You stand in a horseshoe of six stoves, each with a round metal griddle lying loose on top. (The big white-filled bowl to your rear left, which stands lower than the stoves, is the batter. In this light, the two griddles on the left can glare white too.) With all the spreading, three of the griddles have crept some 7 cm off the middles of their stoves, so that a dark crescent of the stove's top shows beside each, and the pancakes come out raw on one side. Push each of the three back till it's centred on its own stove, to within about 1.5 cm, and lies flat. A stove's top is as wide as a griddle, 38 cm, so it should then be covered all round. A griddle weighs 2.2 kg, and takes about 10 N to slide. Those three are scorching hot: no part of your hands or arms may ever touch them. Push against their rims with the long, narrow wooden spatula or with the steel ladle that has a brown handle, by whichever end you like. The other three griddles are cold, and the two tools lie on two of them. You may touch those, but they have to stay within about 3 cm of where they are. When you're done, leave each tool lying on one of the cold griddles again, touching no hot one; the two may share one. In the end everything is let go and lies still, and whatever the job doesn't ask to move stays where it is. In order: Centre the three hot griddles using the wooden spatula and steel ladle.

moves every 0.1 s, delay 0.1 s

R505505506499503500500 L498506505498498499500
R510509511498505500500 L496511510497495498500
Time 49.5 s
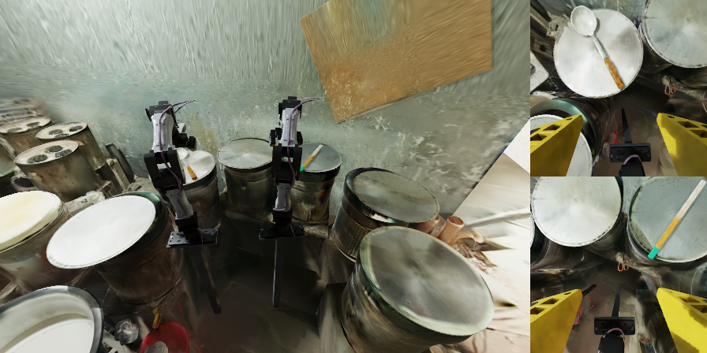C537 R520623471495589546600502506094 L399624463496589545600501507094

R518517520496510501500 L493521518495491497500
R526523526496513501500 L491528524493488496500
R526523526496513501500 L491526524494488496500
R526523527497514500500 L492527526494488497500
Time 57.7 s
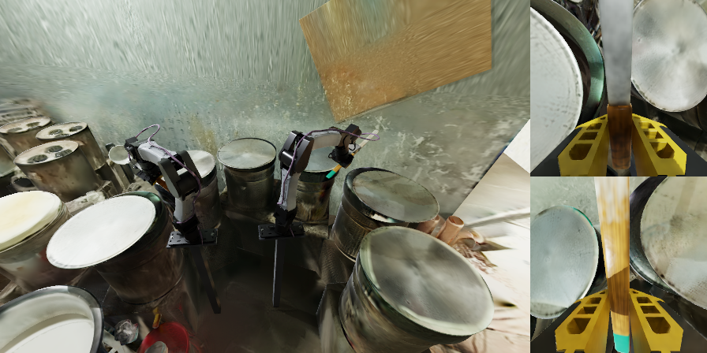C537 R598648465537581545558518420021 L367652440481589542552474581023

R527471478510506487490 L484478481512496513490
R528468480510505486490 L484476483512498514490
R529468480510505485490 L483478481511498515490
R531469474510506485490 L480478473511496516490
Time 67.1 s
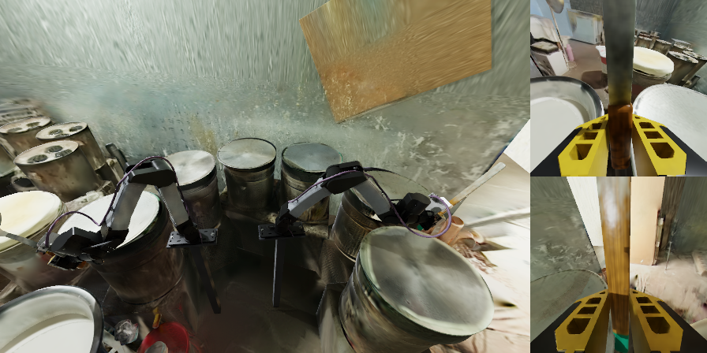C537 R672657389597515520518514403020 L317660352406532512506483598023

R493482546506484498490 L500497556508511502490
R493481549507483498490 L499497548509511502490
R492481552507482498490 L499497539509511501490
R491481556507482498490 L499499526508507501490
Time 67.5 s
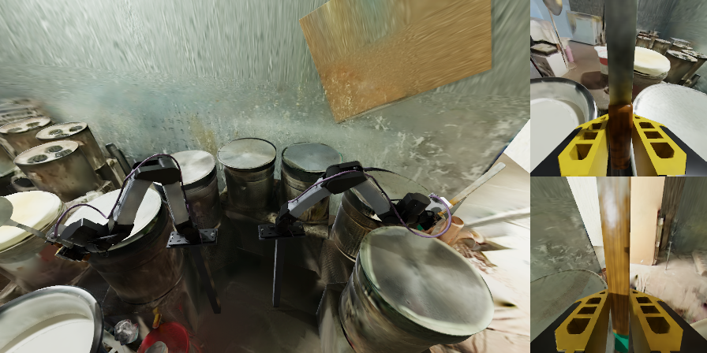C537 R672657389597515520518514403020 L317659358405531511506485599023

R490480559507482498490 L499502518505504501490
R490480562507482498490 L499502509503501500490
R490480564507482498490 L499503500501498500490
R490480567506483498490 L499503491499497500490
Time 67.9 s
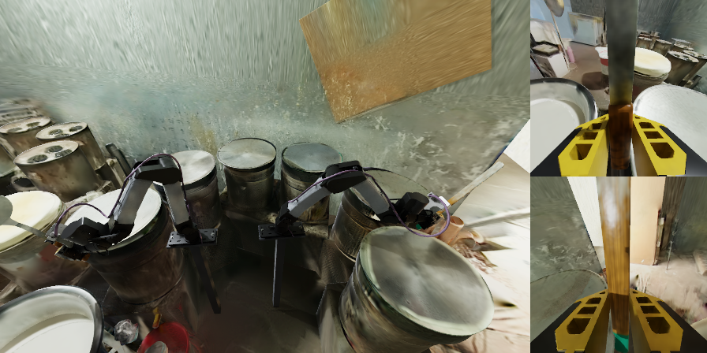C537 R671657391597515521519515403020 L317659358405531510505485599023

R489479569506483497490 L499503482498496500490
R488479569506484497490 L499488479498496500490
R488478569506484497490 L498474479498497500490
R489478564506484496490 L497470485
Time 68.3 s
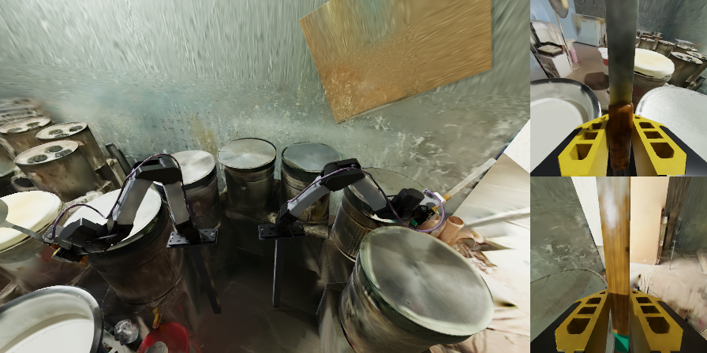C537 R670657398596515522520515403020 L317656353405530506502486599023

R490477562506485496490 L499465494
R490477560506485496490 L501464500
R489476560506486496490 L501463502502501498490
R490477556506485496490 L501477502502501498490
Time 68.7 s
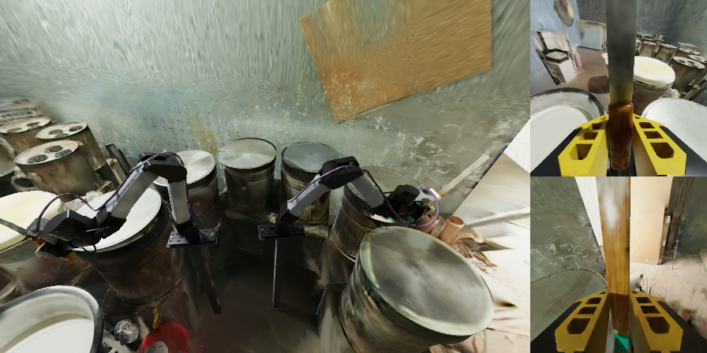C537 R670657403596515523520515403020 L316642351404528505501488599023

R489476560506485496490 L501493502502501497490
R488475564506485496490 L501507502503501496490
R488475560506485495490 L501511501503501496490
R489475556506485495490 L499507500
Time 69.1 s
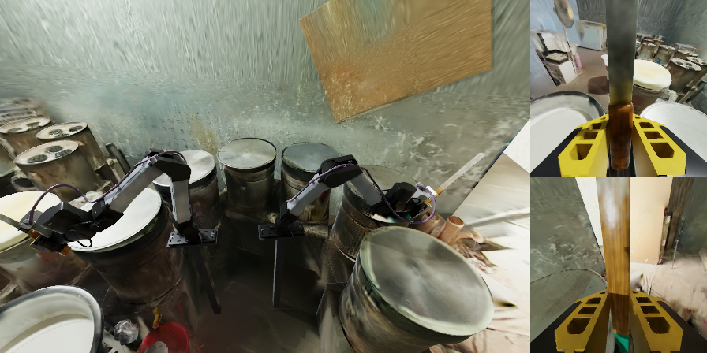C537 R669657406596516521519514403020 L317639351405530505501487599023

R492480544505488497490 L499504500
R495485534504492498490 L498503499
R497490521502496499490 L498503499
R499495509501499500490 L498502499
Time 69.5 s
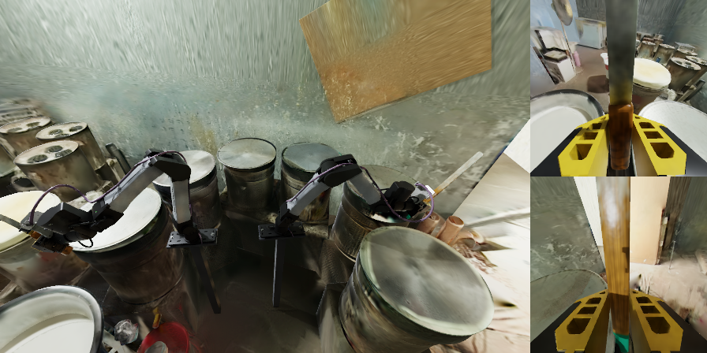C537 R669657406597516519517514402020 L317639351405530506502487599023

R500497498500501500490 L498502499
R502499487499502501490
R503485484
R503471481
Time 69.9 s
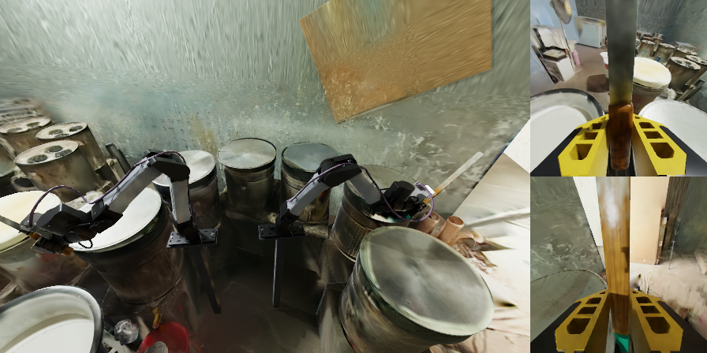C537 R669657406597516519517514402020 L316640351405531506502486599023

R504463482
R504456483
R503460484499503499490
R502471485499504501490
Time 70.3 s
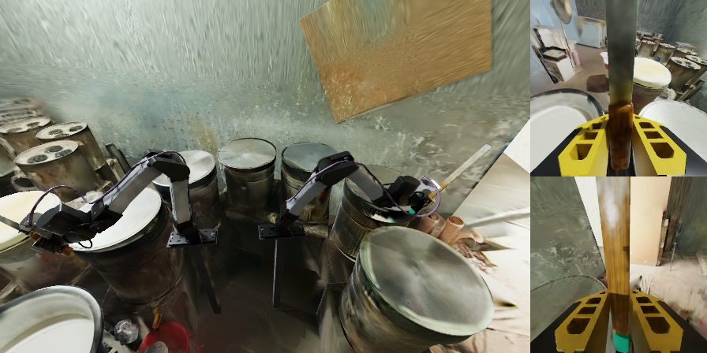C537 R669645405597514521520514403020 L316640351405531506502486599023

R502482485498504503490
R502487485498504503490
R502488485498504502490
R502485485498504501490
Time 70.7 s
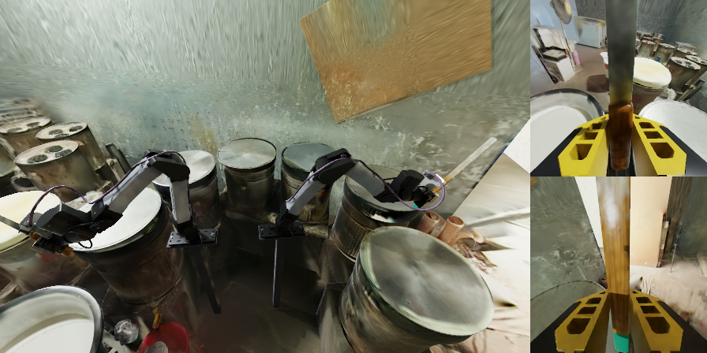C537 R669642405596516522519515403020 L316640351405531506502486599023

R502482485498504500490
R502480485498504500490
R502479485498504499490
R502483485498504500490
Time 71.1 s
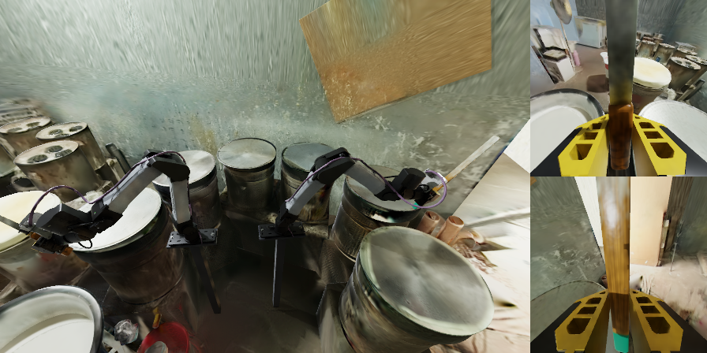C537 R669639405596516522519515403020 L316640351405531506502486599023

R502487485498504500490
R502490485498504500490
R502491485498504500490
R502490484498504499490
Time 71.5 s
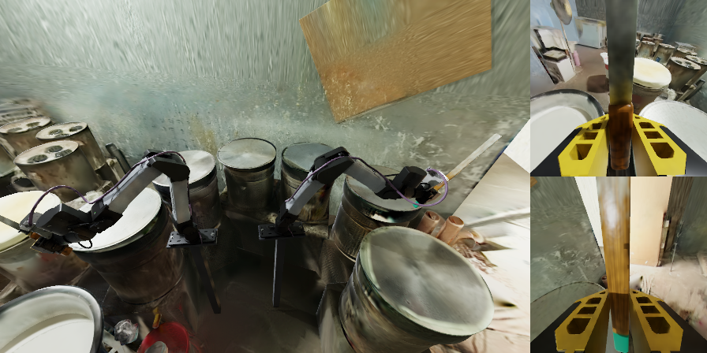C537 R669639405596517522519515403020 L316640351405531506502486599023

R502489485498504499490
R502490486498504499490
R501493489498503499490
R500497495
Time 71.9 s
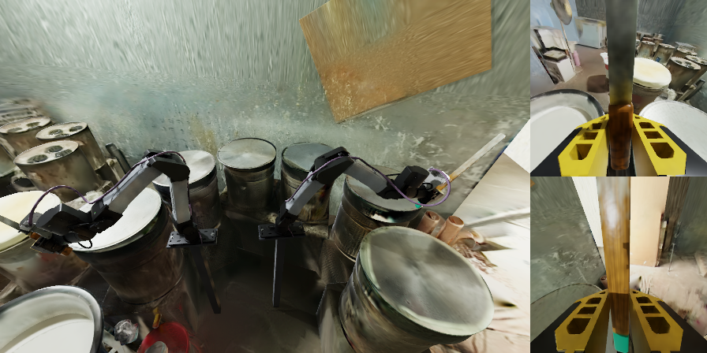C537 R670636402597516520518515403020 L316640351405531506502486599023

R500500498
R500502499
R500502499
hold
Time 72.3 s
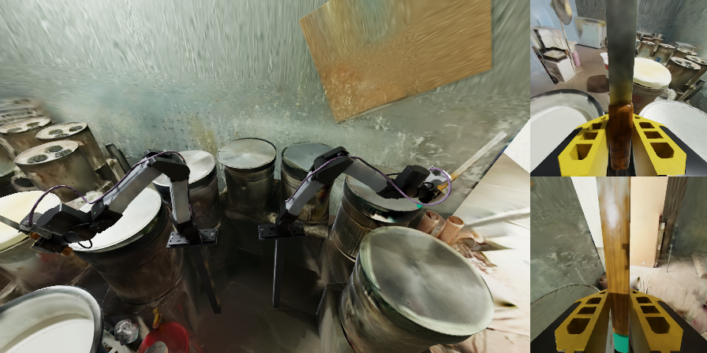C537 R670636401597516519517513402020 L316640351405531506502486599023

hold
hold
R493500507500499502490 L502498508499503500490
R486498514500497503490 L503496515498507500490
R475497524500494506490 L505495526497511499490
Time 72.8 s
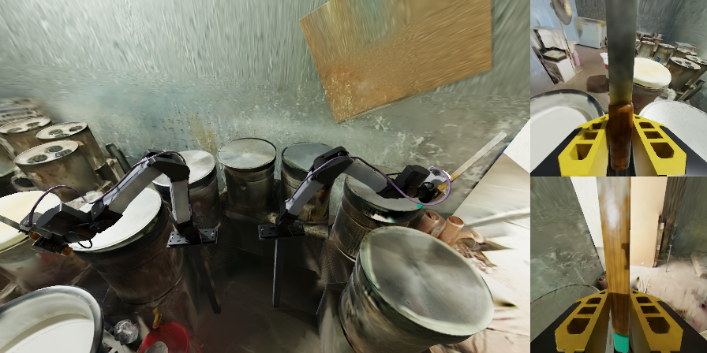C537 R669635401597517519516513402020 L316640352405530507503487599023

R468500531500492508490 L507493535496515499490
R466505537500491510490 L509491540495517499490
R466512540500490512490 L510489543495518499490
R465519540500490514490 L512491544495518499490
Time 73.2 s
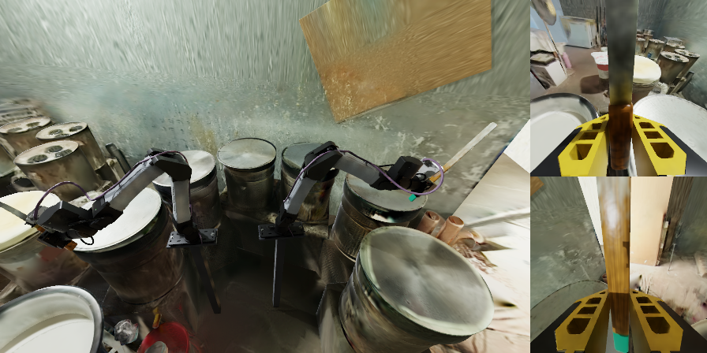C537 R660629409595520523521513403020 L318638360407531519517491598023

R464523540499489515490 L513494545496519498490
R472522531499491513490 L512498535497515498490
R472521531499491513490 L513499535497515498490
R469522532499491514490 L514499537497515498490
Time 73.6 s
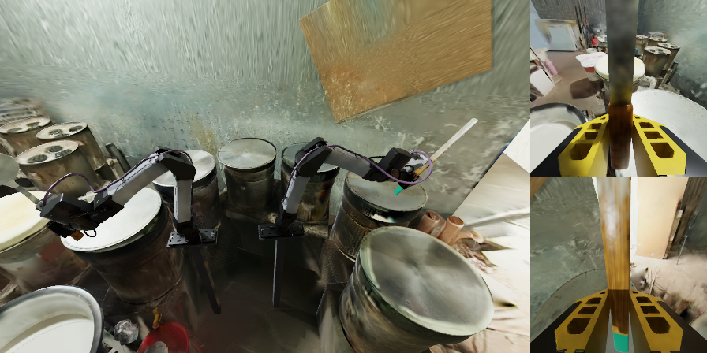C537 R651630418591529530527514405020 L319636369411533531531496595023

R464524537498489515490 L516498543497518498490
R470521531499491513490 L515497536498515498490
R470521530498491513490 L516497535498515498490
R468524531497491514490 L518499537498516498490
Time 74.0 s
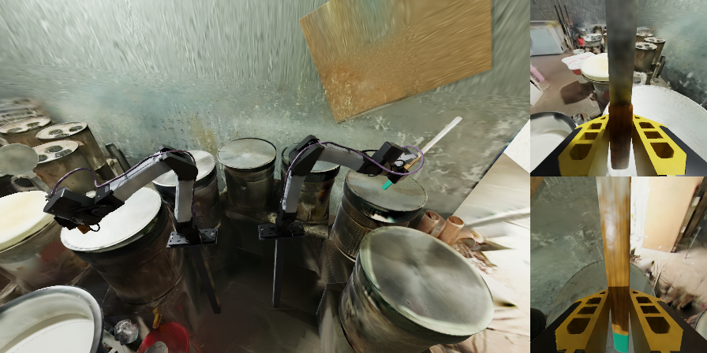C537 R643630427586537536532516407020 L322636378416534541544500590023

R463526536496489515490 L520500543498518497490
R469523529497491513490 L518499536499515498490
R469524527496492513490 L520499536499515498490
R468525527496492514490 L522500537499516498490
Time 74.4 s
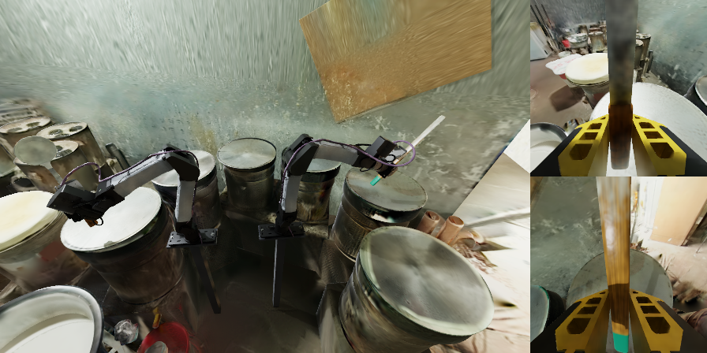C537 R635632436579545542539516409020 L325635388422536551556503583023

R463525533495491515490 L525500542498518497490
R470522527495493512490 L522499535499515498490
R470520526495493512490 L524499535499515498490
R470519526494493512490 L526501536500516497490
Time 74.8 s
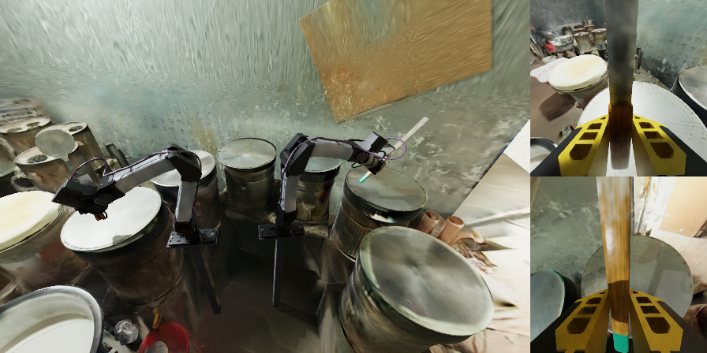C537 R626636445570555546544517412020 L329635397430539560567507574023

R465518531493492513490 L529501542499518497490
R473513525495493510490 L525500534500515497490
R473511524494493509490 L527500533501515497490
R471512524494493510490 L529500534501516497490
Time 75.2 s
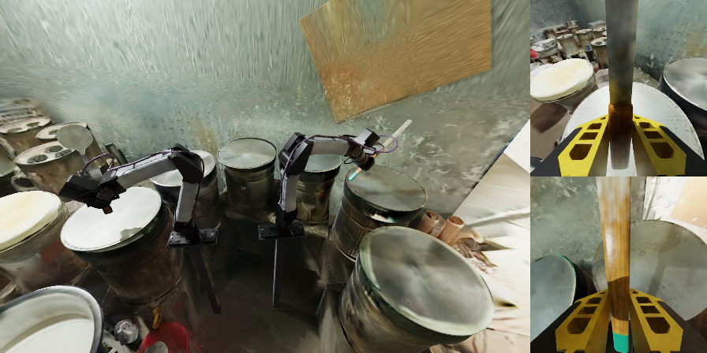C537 R617639454561563548550517415020 L333635406439541568577510563023

R466513530492492511490 L532501539500518497490
R472512526494493509490 L529500533501515497490
R473516524493494510490 L530499531501515497490
R472521524492494512490 L532500532501516496490
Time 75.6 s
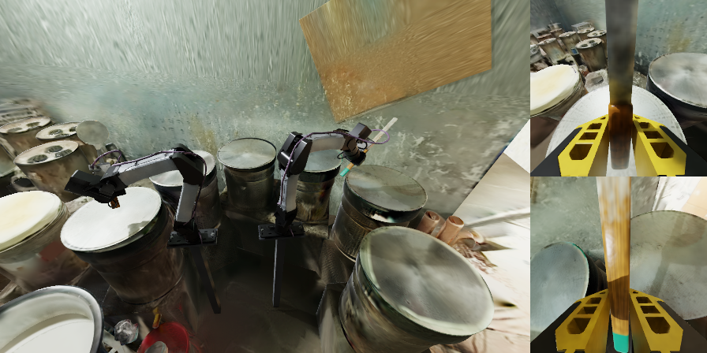C537 R609639463553569549556515419020 L339635415449542575585512552023

R469522528490494513490 L535500537501518496490
R474523525492495512490 L531500530502515496490
R474527524490495512490 L533499529502515496490
R473529523489495513490 L535500530501516496490
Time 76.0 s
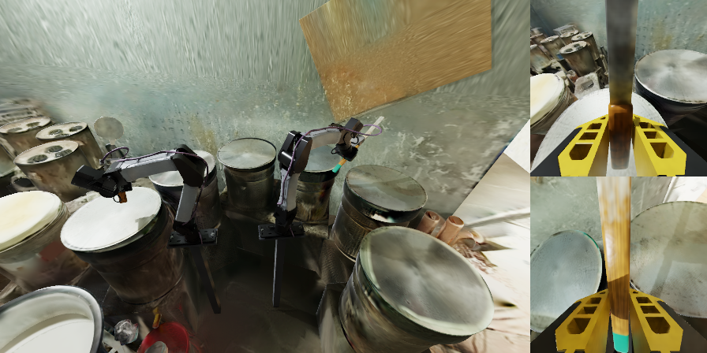C537 R601640471545575549562514422020 L344636423459544580591514539023

R469529529487494513490 L539500535501518496490
R474526524490495512490 L534499526502514495490
R473527522488495512490 L534499524502514495490
R472528521487495512490 L536500525501515495490
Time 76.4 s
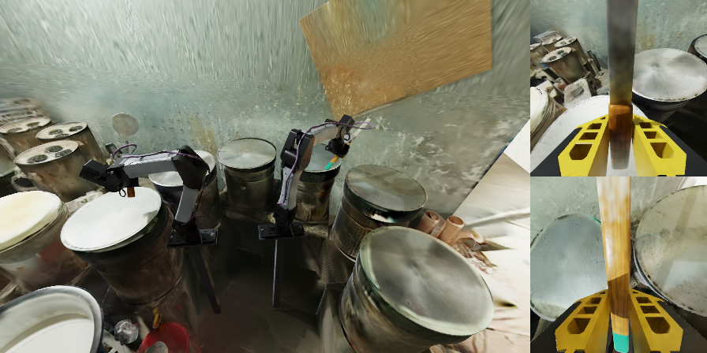C537 R593643480536581546567512427020 L351635431471545584596515525023

R469529526485494512490 L541500531501518495490
R471528521488495510490 L535500524501514495490
R471530520486495511490 L535500521501514495490
R471530519485496510490 L537500522501514494490
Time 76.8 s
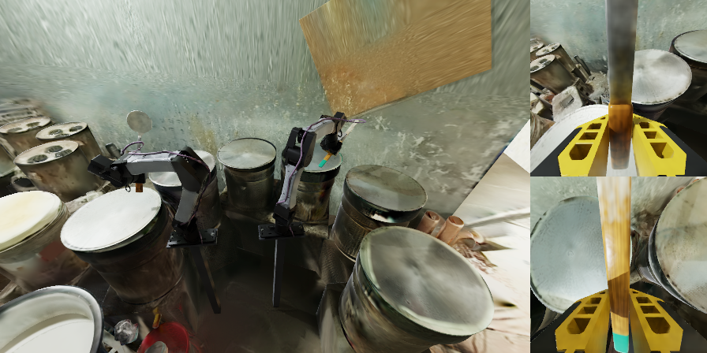C537 R585646489527587541572510431020 L358635439484546587598517510023

R469530525484495510490 L542501526500517494490
R471530519486495509490 L536500519500513494490
R470532516484495510490 L536500517500513494490
R471532516482495509490 L537500518500514495490
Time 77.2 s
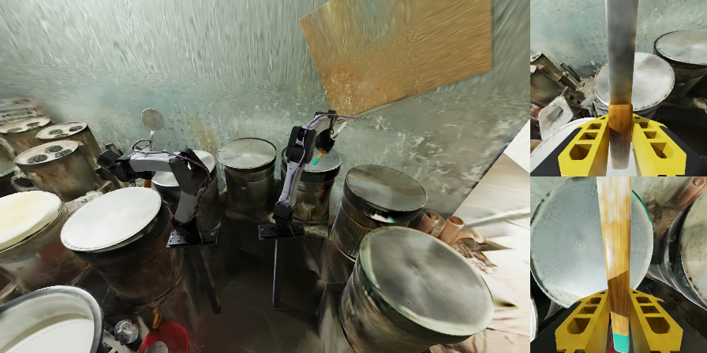C537 R577649498520591535576508436020 L366635447496546589598517495023

R468532522481494509490 L543501523499517495490
R471532515483495508490 L535501515499513495490
R469537509482496509490 L536501514499513495490
R471538506480496508490 L539501516498514495490
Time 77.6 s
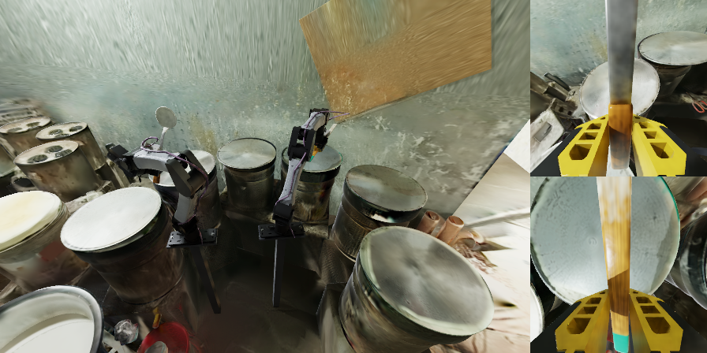C537 R570652507515595528581505442020 L375635454510546588596518480023

R474537509481496507490 L542501519498516495490
R475543506482497507490 L543501519498517495490
R477547498482498508490 L541502519497517495490
R483544493483499507490 L538503517497515495490
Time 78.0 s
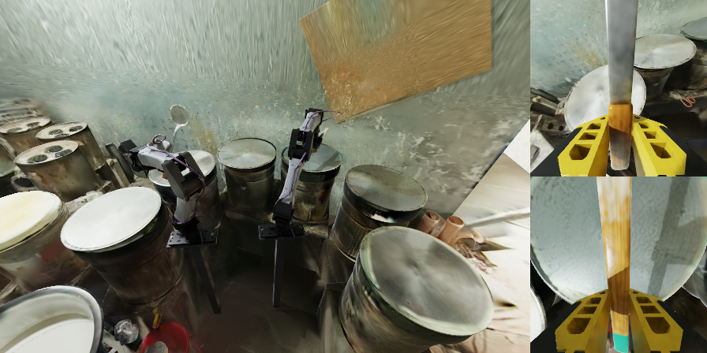C537 R565659512510598519584502445020 L387634461527546585590519461023

R489541494486500506490 L539504517496516495490
R491540494488500505490 L540504516496516495490
R490539493489500505490 L538504515496515495490
R490539493489500504490 L539504514496515495490
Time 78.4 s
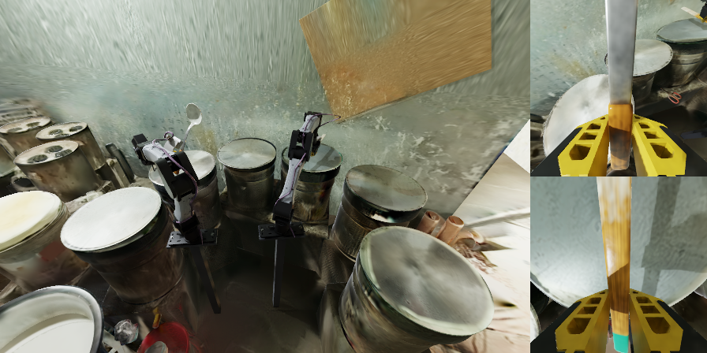C537 R565664512508599514584501445020 L399634468543546578581519444023

R491538494490500504490 L540504513495516496490
R492534496492500504490 L538503512495515496490
R492532496492500504490 L539504511495516496490
R492530495492501503490 L541505510495516496490
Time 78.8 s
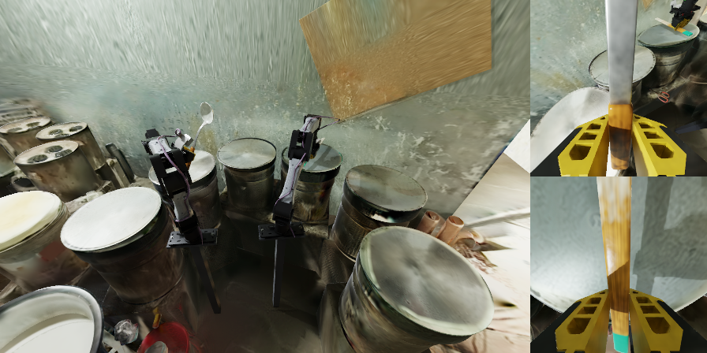C537 R564668512507599512584500445020 L411634474557546569570518430023

R492528495492501503490 L539505508495516497490
R492527494492501504490 L541504508496517497490
R492525494492500504490 L542504507496518497490
R491525494492500504490 L540504505496517497490
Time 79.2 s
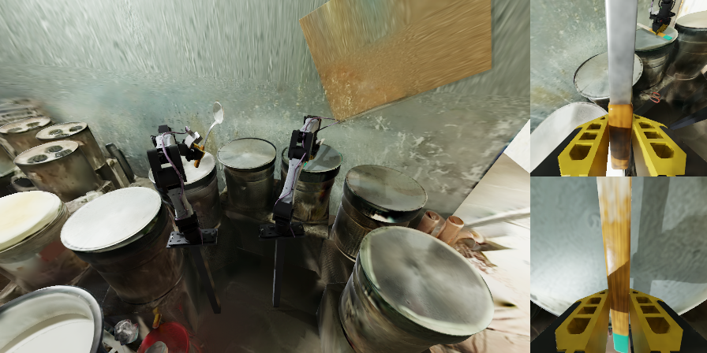C537 R564669512508599512584500445020 L423634480568546557556518419023

R491524494492500504528 L542504504495518496490
R491524494492500504528 L544504503495519496490
R492523494493500503523 L542503500494518496490
R493518493494500503500 L545505497493519495490
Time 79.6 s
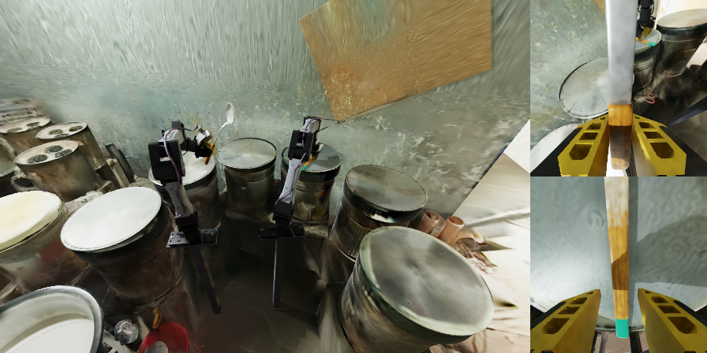C537 R563672512506599509584500445047 L435635485576547544540520410023

R496509495496500502500 L546505495492520495490
L543504493492519494490
R499489499502501499500 L544505492492520494490
R500481500504500498500 L545506490491520494490
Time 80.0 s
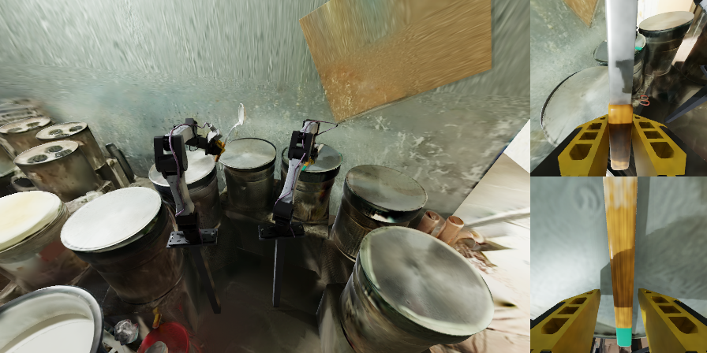C537 R562675511505600506584499445047 L447636488583547530523520405023

R500477500505500498500 L542505489491519494490
R497463496509500495540 L543506487490520494490
R495451493513500492540 L542507486488520495490
R496448492514500491529 L536506485488517495490
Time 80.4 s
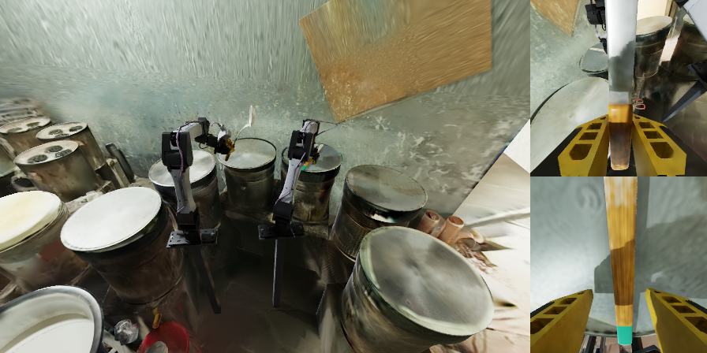C537 R561673509505600507584499445086 L460637491587547513504521402023

R498447496517500490509 L529507482488514495490
R500455498517500490500 L520506479487510495490
R500464496515501491500 L515503481488508495490
R501468498514501491500 L514502482488507496490
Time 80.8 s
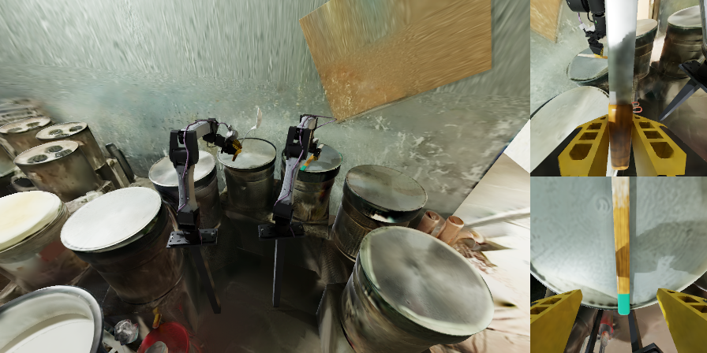C537 R559662505512598518584500445094 L467639491589546503493520402023

R502469501513501492500 L513502482488506496490
R502471502513500492500 L510502482487505496490
R502473502512500493500 L507502482487504496490
R502474500511500493500 L505501483487503496490
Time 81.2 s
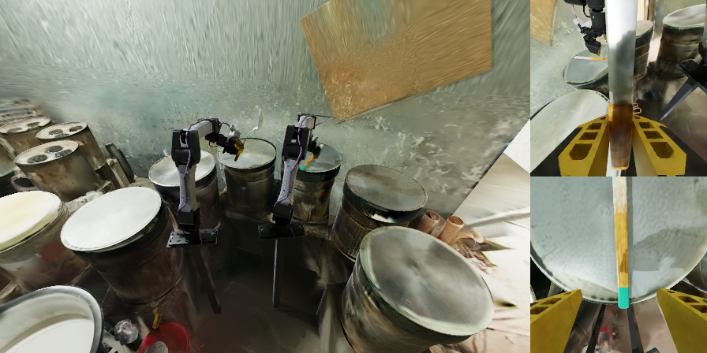C537 R558659504516596524584500445094 L469639491589546500490520402023

R502473501511500493500 L505501483488502496490
R502473501510500493500 L505500483488502496490
R502474501510500494500 L505501483488502496490
R503477501509501495500 L504501484489502497490
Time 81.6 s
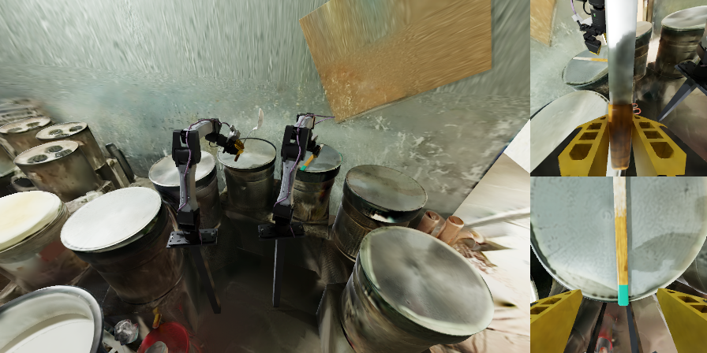C537 R557656504519594528584500446094 L469639490589545499490518402023

R503480501507501496500 L503503486490501498490
R503482502506501496500 L501504490492501499490
R503482502506500496500 L500505494494500500490
R503482502506500496500 L499504497496500500490
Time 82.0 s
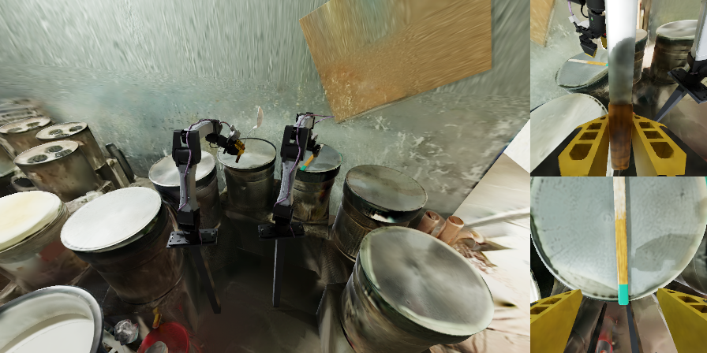C537 R557655504519594529584500445094 L470639487590543494489511401023

R503482502506500496500 L499503499
R503483502506500497500 L499502500
R502488501504500498500
R501495501
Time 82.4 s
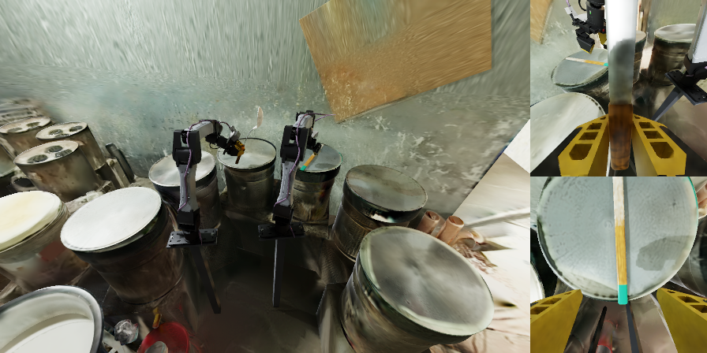C537 R558650504522591534583500445094 L470639487590543493488509401023

hold
R500503500
R500503500
R500503500
R500503500
R500503500
R500503500
R500503500
R500502500
R500502500
R500502500 L499514498
R500502500 L497528496501502500490
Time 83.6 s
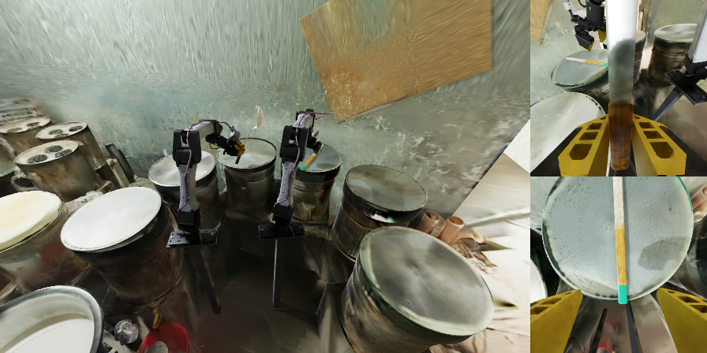C537 R558650504523591534583500445094 L470640487590542493488509401023

R500502500 L497536497
R500502500 L498533501504501500490
R500502500 L499532504505500500490
R500502500 L499532505505500500490
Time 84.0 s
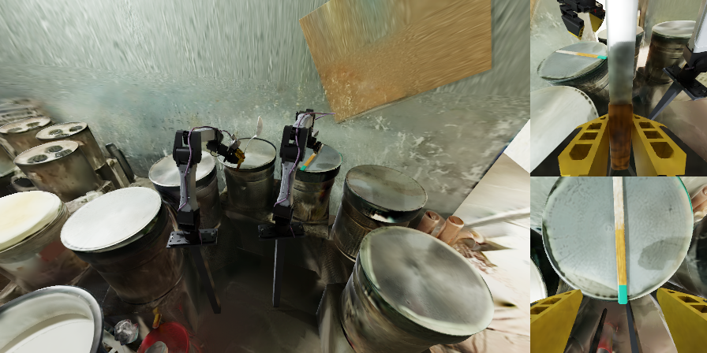C537 R558650504523591534583500445094 L470653484590543490486506401023

R500502500 L500526509505500500490
L500521512504500500490
L501511520504500500490
L501504526503499500490
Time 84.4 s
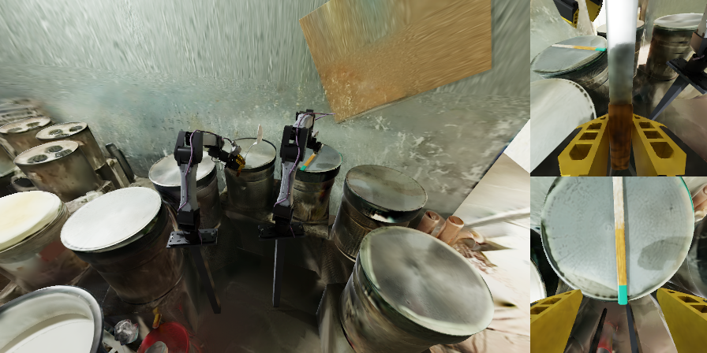C537 R558651504523591534583500445094 L470662486590543490486507401023

L501494529509500499490
L500485527515500498490
L499479524520500497490
L498476526524500497490
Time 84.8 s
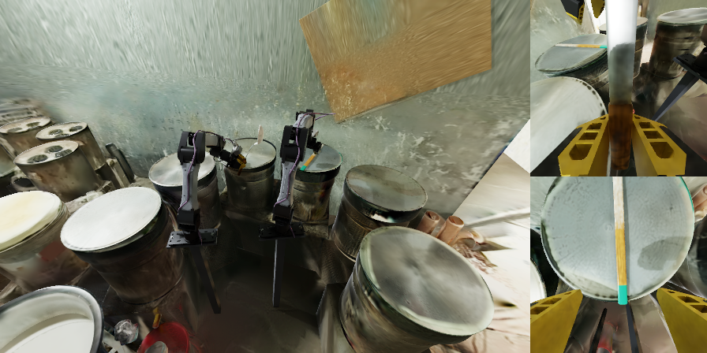C537 R558651504523591534583500445094 L471663491590543491486510401023

L498472531528501496490
L498469536532501496490
L499469543531501496490
L499469550531501496490
L500469555531501496490
L500469555532501496490
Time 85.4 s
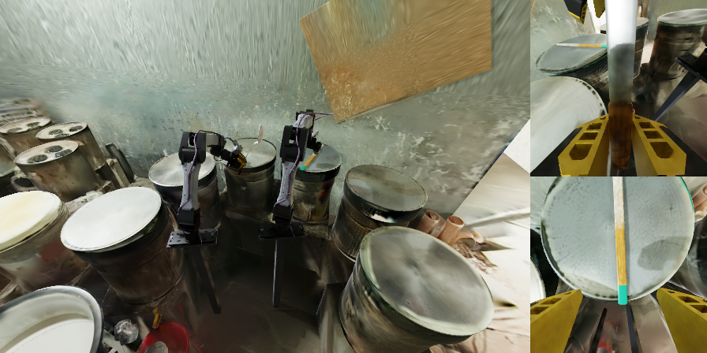C537 R558651504523591534583500445094 L471662495590542491486510402023

L499469551531500496490
L498470549529500496490
L498471548528500496490
L498471549527500497490
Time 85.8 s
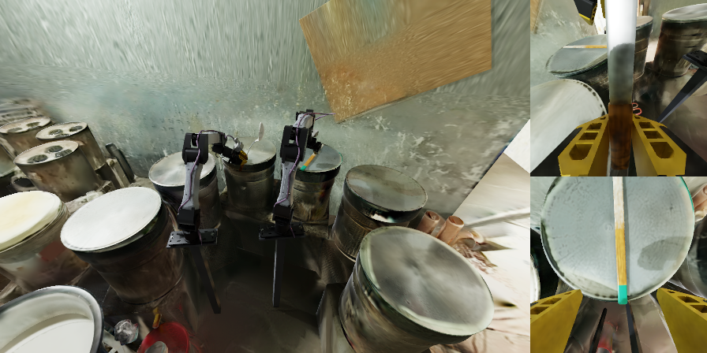C537 R558651504522591534583500445094 L472662502590542492486513402023

L498471549528500497490
L498471548527500497490
L497472541527500497490
L496472534527500497490
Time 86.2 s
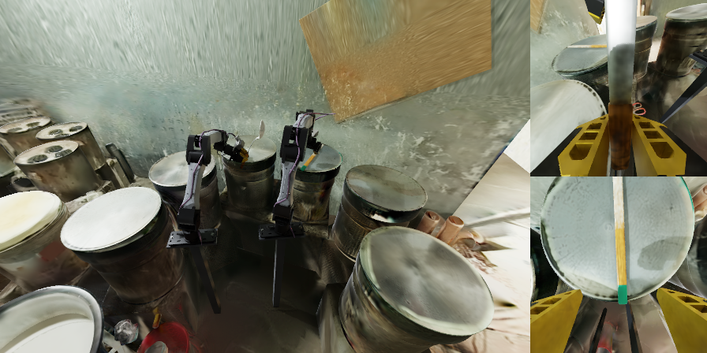C537 R558651504522591534583500445094 L473662508591542492486513402023

L496478524521500498490
L496484518515500499490
L497489511509500500490
L497494503503499501490
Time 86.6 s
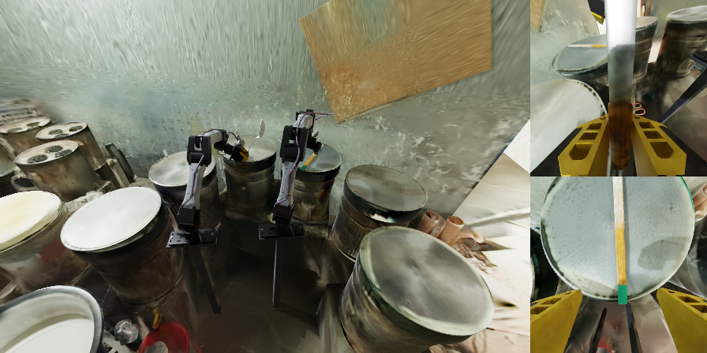C537 R558651504522591534583500445094 L473662508591542492486512402023

L496497494500499501490
L496499486497499502490
L495477482
L495446483
